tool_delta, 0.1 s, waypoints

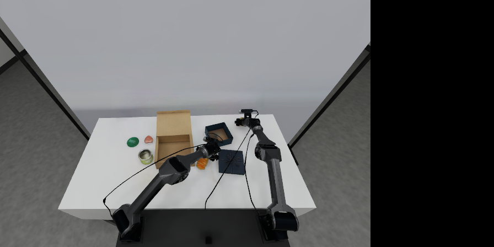R 398 939 796, 3 75 66, -100 0 5, 67. L 104 940 525, -10 94 32, -91 -22 36, 58. Camera 966, -2 76 64, 100 3 0

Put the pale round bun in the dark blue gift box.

R498500499501499500491 L500500500501499500494
